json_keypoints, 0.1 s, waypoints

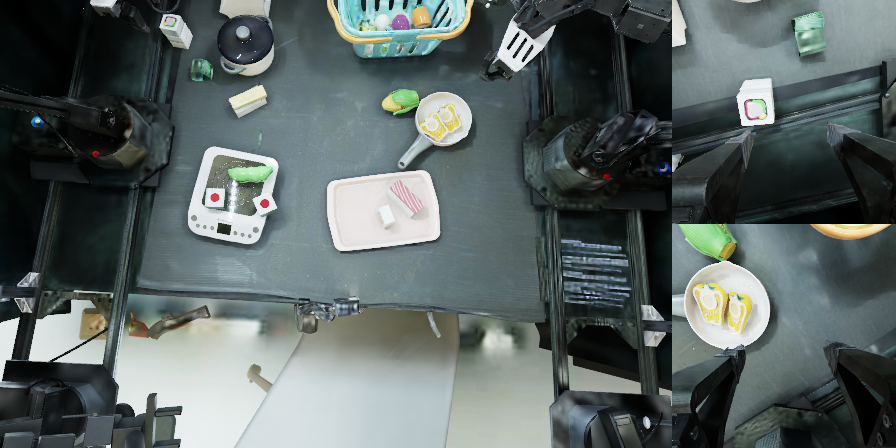R 135 -260 153, 14 22 -97, 84 -55 0, 60. L 225 395 128, -3 -18 -98, -98 18 0, 60. Camera -310 8 794, 20 1 -98, 5 -100 0
{"right": {"points": [118.5, -286.8, 269.3, 101.6, -238.6, 153.5, 168.6, -282.3, 153.2]}, "left": {"points": [228.3, 415.9, 245.8, 185.4, 401.6, 127.8, 263.9, 387.6, 127.9]}}

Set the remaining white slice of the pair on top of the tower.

{"right": {"points": [118.6, -286.4, 269.3, 101.5, -238.5, 153.4, 168.7, -282.6, 153.1]}, "left": {"points": [221.5, 419.8, 257.0, 178.3, 404.6, 139.1, 257.3, 391.4, 139.0]}}
